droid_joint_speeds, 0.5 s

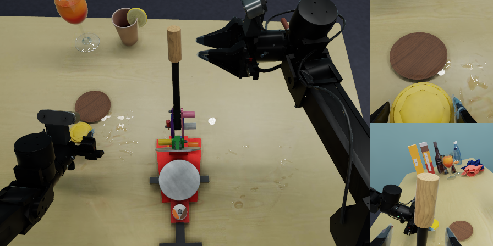R joints 10 132 122 14 -82 22, 510 -48 311, -2 100 2, 94 3 -34, 44. L joints -6 97 46 17 2 0, 452 244 66, 81 -13 -57, -14 -99 2, 57. Camera 158 -11 746, 42 0 -91, -1 -100 0

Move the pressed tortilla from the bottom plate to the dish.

[0.00, 0.00, 0.00, 0.00, 0.00, 0.00, 0.48, 0.10, 0.44, 0.40, 0.12, 0.15, 0.12, 0.37]
